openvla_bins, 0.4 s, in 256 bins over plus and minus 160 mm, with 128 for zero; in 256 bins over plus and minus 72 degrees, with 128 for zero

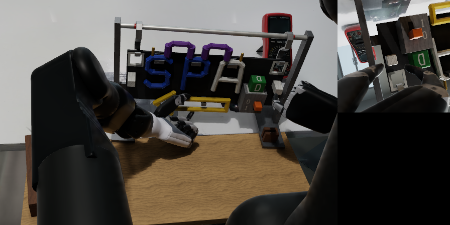R 250 -35 900, -30 -40 87, -93 -7 -35, 31, tips -6 87 169, -6 140 177, -16 96 119, -34 97 119, -51 98 109. L 50 -17 963, 65 -60 47, 21 74 64, 43, tips -14 88 171, -15 153 177, 1 103 122, 22 107 121, 38 110 118. Camera 719, 10 -71 -70

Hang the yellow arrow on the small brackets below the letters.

107 149 127 139 145 130 93 128 127 128 128 128 128 128 128 128 128 128 128 128 128 128 127 129 130 130 128 128 172 128 124 128 128 132 128 128 128 128 128 128 128 128 128 128
